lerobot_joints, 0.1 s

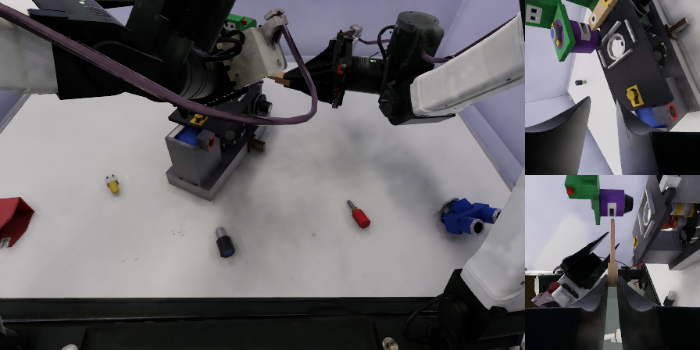R joints 6 106 53 52 -71 87, 364 -97 201, 23 97 -1, 3 -2 -100, 11. L joints -52 87 69 -20 -32 38, 334 56 207, 83 -19 -53, -56 -37 -74, 33. Camera -85 -25 483, 64 -4 -76, -3 -100 3
{"right_j1.pos": 5.8, "right_j2.pos": 106.4, "right_j3.pos": 52.8, "right_j4.pos": 52.2, "right_j5.pos": -71.4, "right_j6.pos": 86.9, "right_grip.pos": 12, "left_j1.pos": -52.0, "left_j2.pos": 87.0, "left_j3.pos": 68.9, "left_j4.pos": -20.4, "left_j5.pos": -31.6, "left_j6.pos": 37.8, "left_grip.pos": 37}

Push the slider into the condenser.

{"right_j1.pos": 6.1, "right_j2.pos": 107.0, "right_j3.pos": 54.7, "right_j4.pos": 50.3, "right_j5.pos": -70.2, "right_j6.pos": 87.2, "right_grip.pos": 0, "left_j1.pos": -52.0, "left_j2.pos": 87.0, "left_j3.pos": 68.9, "left_j4.pos": -20.4, "left_j5.pos": -31.6, "left_j6.pos": 37.8, "left_grip.pos": 38}
